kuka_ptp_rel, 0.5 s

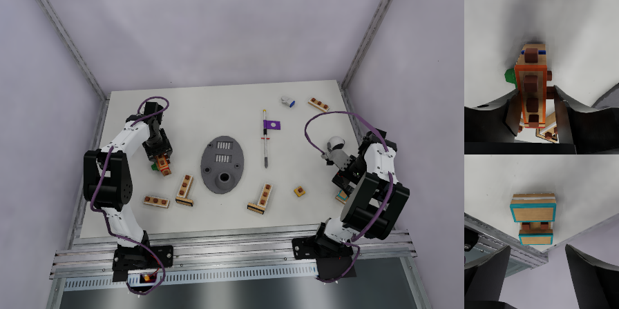R joints -31 82 55 -63 0 -77, 175 -450 78, 0 0 -100, 72 -70 0, 84. L joints -9 106 78 -49 -7 -29, 362 257 59, 24 9 -97, 36 -93 0, 42. Camera -179 4 974, 50 -2 -86, -6 -100 -1

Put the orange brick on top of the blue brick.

R: GRIP(83.7)
L: PTP_REL {A1 -0.31, A2 0.36, A3 -0.01, A4 0.53, A5 -0.31, A6 -0.25}
L: GRIP(0.0)
